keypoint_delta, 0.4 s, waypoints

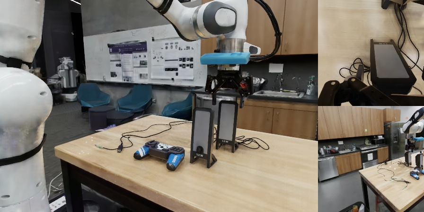R 223 151 696, -2 100 -1, -81 -1 58, 84. Camera 305, -1 20 98, 100 3 0

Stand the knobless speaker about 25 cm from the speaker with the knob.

R501511500472498525539500481
